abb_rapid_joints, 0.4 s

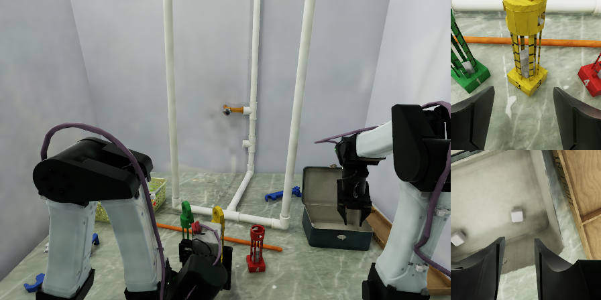R joints -6 89 59 -41 14 13, 300 -367 76, 30 -28 -91, -38 -91 15, 30. L joints -91 107 22 56 -79 -27, 163 35 49, 98 -17 -9, -17 -99 -1, 64. Camera -321 -11 520, 94 3 -35, 3 -100 0
T_ROB_R: MoveAbsJ [-5.5,88.9,59.1,-41.3,14.3,13.1], vmax, fine, tool0;
T_ROB_R: g_MoveTo 29.8;
T_ROB_L: MoveAbsJ [-91.4,106.5,21.8,56.2,-78.8,-26.9], vmax, fine, tool0;
T_ROB_L: g_MoveTo 63.6;

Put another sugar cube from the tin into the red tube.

T_ROB_R: MoveAbsJ [-6.2,91.9,54.2,-33.2,13.7,12.2], vmax, fine, tool0;
T_ROB_R: g_MoveTo 29.7;
